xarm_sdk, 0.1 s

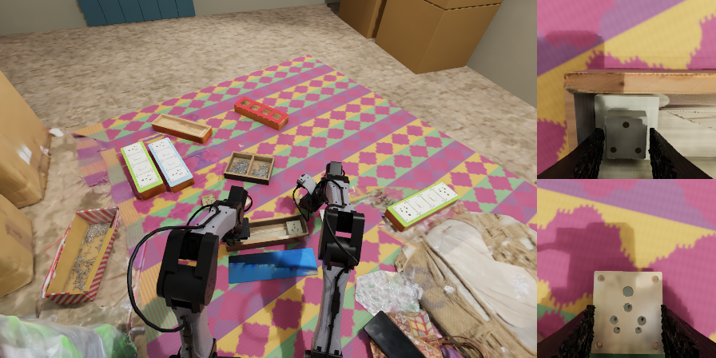R 555 -152 26, 34 42 -84, 77 -64 -1, 51. L 393 107 36, 23 5 -97, 17 -99 -1, 38. Camera -59 -20 881, 65 1 -76, 3 -100 0
right.set_servo_cartesian([554.6, -151.6, 26.0, -179.3, -33.0, 49.7])
right.set_gripper_position(463)
left.set_servo_cartesian([392.8, 106.8, 36.2, -179.3, -13.9, 9.6])
left.set_gripper_position(341)

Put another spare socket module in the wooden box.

right.set_servo_cartesian([554.8, -151.1, 69.6, -179.9, -33.5, 48.1])
right.set_gripper_position(426)
left.set_servo_cartesian([394.5, 108.7, 75.3, -179.4, -14.5, 10.5])
left.set_gripper_position(337)
